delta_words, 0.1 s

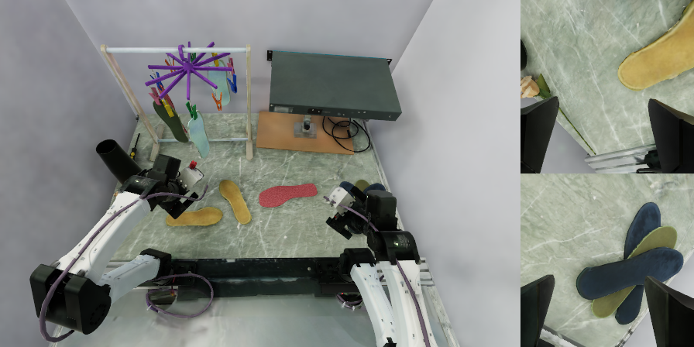R 305 718 290, -18 72 67, 60 -46 66, 86. L -294 733 337, -7 90 43, 72 35 -60, 86. Camera 856, 2 85 52, 100 -2 0

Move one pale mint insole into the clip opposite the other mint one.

R left 11 up 2 away 6 tipleft 2 L right 2 up 8 away 6 tipaway 2 tipright 2 close 36
